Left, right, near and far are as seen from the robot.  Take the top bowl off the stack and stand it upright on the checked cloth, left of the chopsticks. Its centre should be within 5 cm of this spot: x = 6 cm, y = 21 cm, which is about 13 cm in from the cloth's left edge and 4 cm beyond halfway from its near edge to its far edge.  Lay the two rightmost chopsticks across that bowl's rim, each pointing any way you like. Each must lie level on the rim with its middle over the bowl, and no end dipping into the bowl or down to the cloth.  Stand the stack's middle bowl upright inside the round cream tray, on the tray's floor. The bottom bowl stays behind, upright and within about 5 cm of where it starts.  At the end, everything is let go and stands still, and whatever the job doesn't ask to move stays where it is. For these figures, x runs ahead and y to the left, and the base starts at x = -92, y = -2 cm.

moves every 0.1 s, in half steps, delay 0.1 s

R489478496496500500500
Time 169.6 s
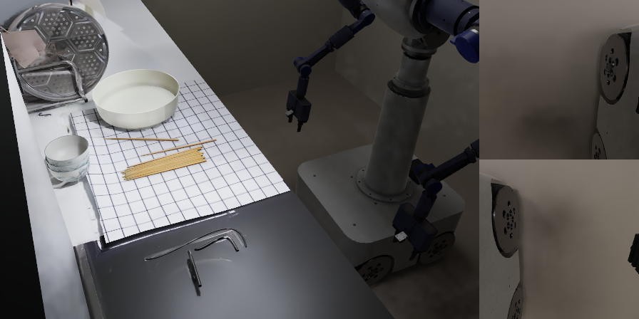C538 R568827719489599494464502593082e640702755 L645826525487599495461499592082e721701550

R475456492489500502500 L501500496
R459426490481498505500 L501500496
R447400488476496506500
R439386485474496505500
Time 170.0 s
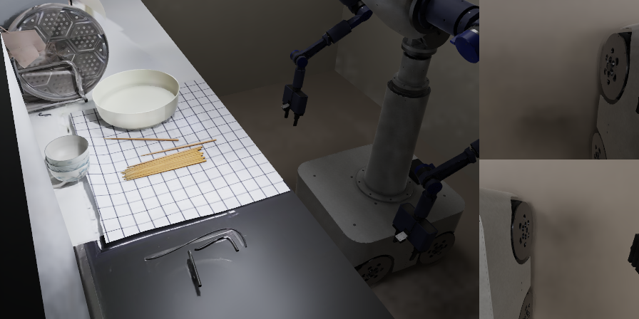C538 R560811715487597480462514592082e637698765 L645826525487599495461499592082e721701550

R438382482474496505500
R439380480476498506500
R440380479479498505500
R441380475481498504500
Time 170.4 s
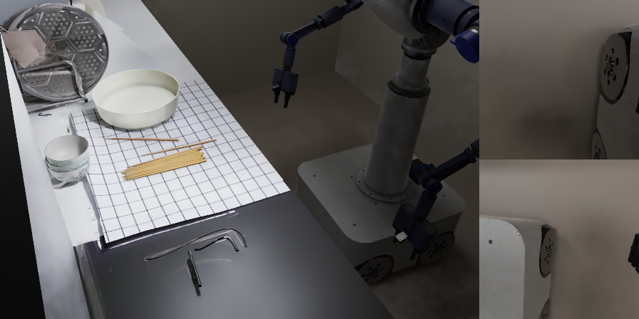C538 R546785711484591463459528587082e630693780 L645826525487599495461499592082e721701550

R442380473483498504500
R442380473486498503500
R443378471486498503500
R444378467489498502500
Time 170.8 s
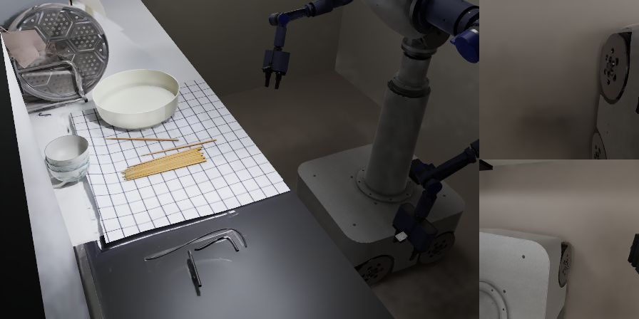C538 R536762707484587454458536583082e621692787 L645826525487599495461499592082e721701550

R445380466493498502500
R445378464
R448378463497498501500
R447376460
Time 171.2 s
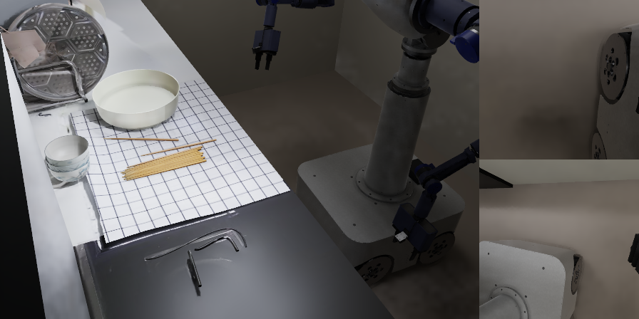C538 R523733698484585449458540581082e596696790 L644826525487599495462499592082e720701550

R448376458500498500500
R446378456
R447380454502500505500
R441382447506504513500
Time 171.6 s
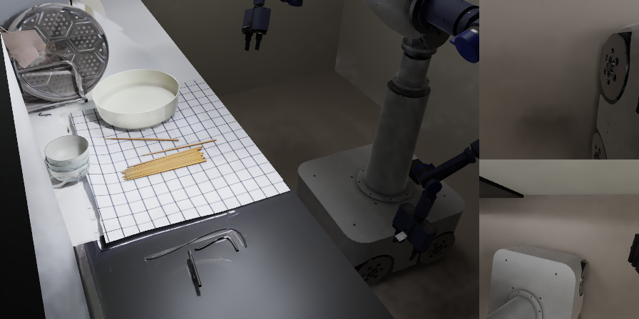C538 R512706689483585450459540582082e560690788 L644826525487599495462499592082e720701550

R438384444507506516500
R438392439510510523500
R434394432513514528500
R433398423514518536500
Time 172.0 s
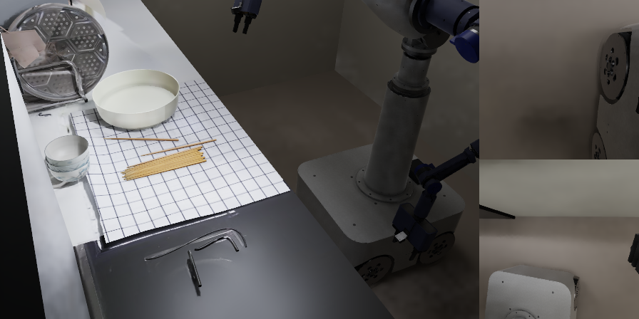C538 R500687679469586459460528588082e529675778 L644826525487599495462499592082e720701550

R434402415516520543500
R441412415515520540500e409442341
R446424423512520535500e433426373
R463444447509512527500
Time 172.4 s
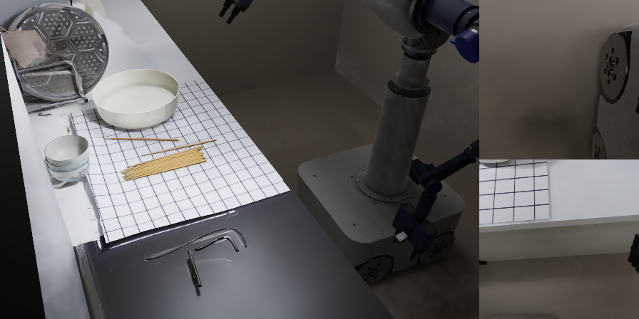C538 R484665661437575479472504596082e505666742 L645826525487599495461499592082e721701550

R480466464506506517500
R490486483503504508500
R500498494e495484502
Re496486509
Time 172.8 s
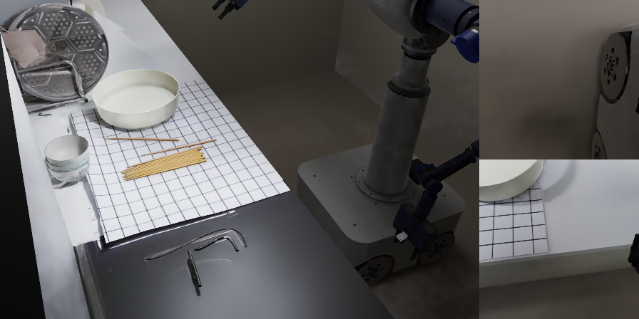C538 R482661656431570483475499597082e501659732 L645826525487599495461499592082e721701551

hold
hold
hold
B504503503
B508506506
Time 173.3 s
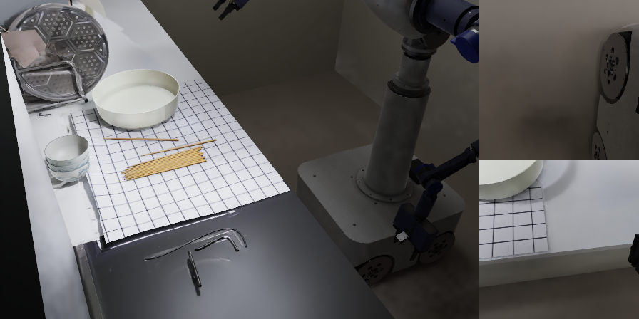C538 R482661656431570483475499597082e500658732 L645826525487599495461499592082e721701550

B512508509
B515510510
B516510511
B516511511
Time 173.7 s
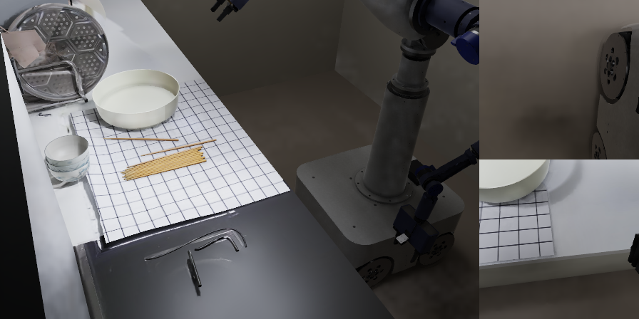C538 R480661650431570482474499596082e497658727 L645826521487599495460499592082e720701548

B516511511
B516511511
B517510511
B517510511
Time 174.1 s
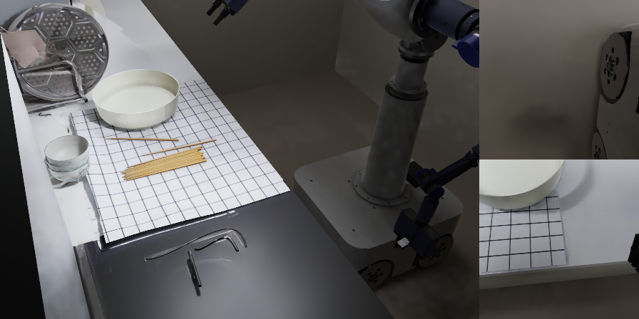C538 R477661642432570480472499596082e492658720 L644826517487599495458499591082e719701546

B517510511
B516511511
B516511512
B516511512
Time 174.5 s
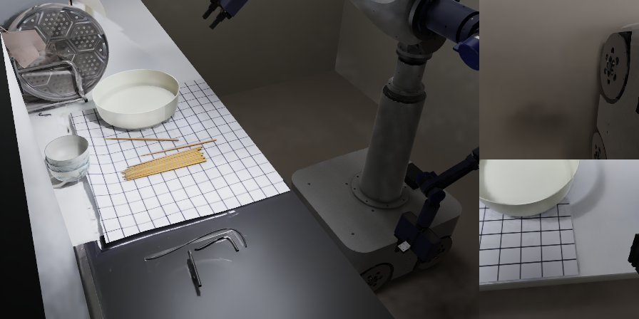C538 R474661634432570479470499595082e488658712 L644826513487599494456499590082e718701543

B516510511
B516510511
B516510511
B516510511
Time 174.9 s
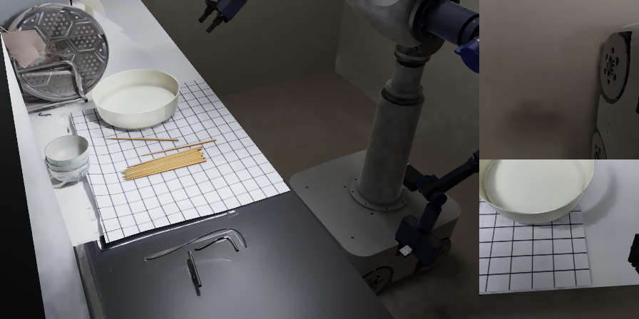C538 R471661626432570477468499595082e483658705 L644826509487599494454499589082e717701541

B516511511
B516511511
B516511511
B516510511
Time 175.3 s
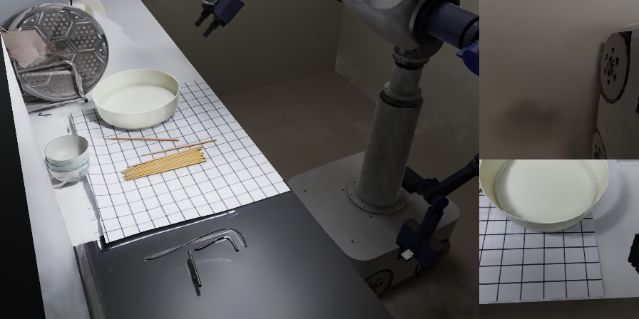C538 R469661618433570476466499594082e479658697 L644826504488599494452499588082e717701538

B517510512
B517510512
B517510511
B516511511
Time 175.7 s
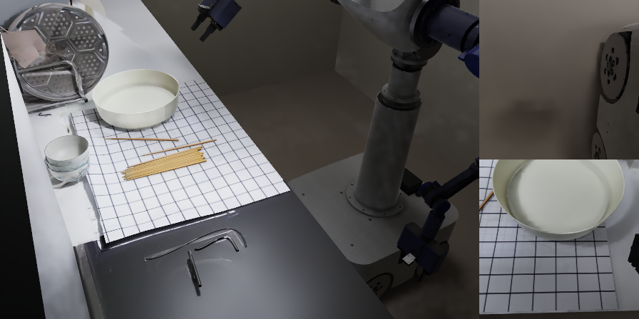C538 R466661610434570474464499593082e475658689 L644826500488599494450499587082e716701535

B516511511
B516511511
B516510511
B516510511
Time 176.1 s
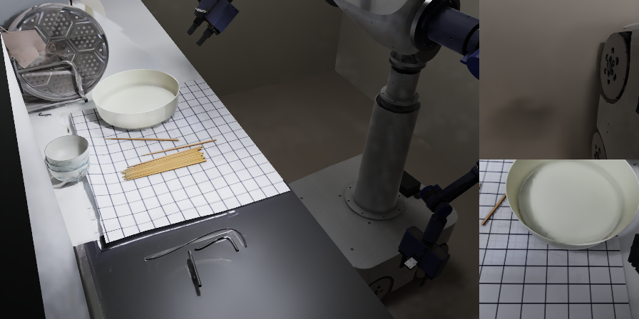C538 R464661602434570473462499592082e471658681 L644826496488599493449499586082e715701532

B516510511
B516510511
B516511511
B517511511
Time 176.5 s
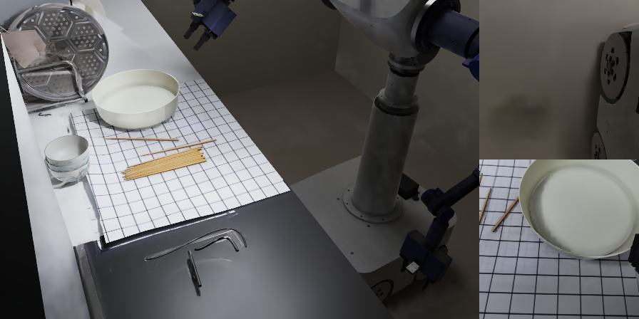C538 R462661594435570472460499591082e467658673 L644826492488599493447499585082e715701530

B517511512
B517510511
B516510511
B516510511
